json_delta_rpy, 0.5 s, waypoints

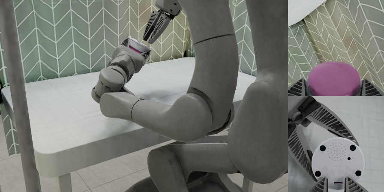R 470 0 209, 13 49 -86, 98 6 19, 24. L 467 50 183, 68 -72 13, 61 65 46, 80. Camera -476 648 427, 78 -52 -36, -55 -83 1

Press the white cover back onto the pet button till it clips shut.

{"right": {"position": {"x": 2.1, "y": -4.1, "z": 5.1}, "rotation": {"roll": 0.0, "pitch": -0.4, "yaw": -0.1}, "grip": 0.21}, "left": {"grip": 0.33}}
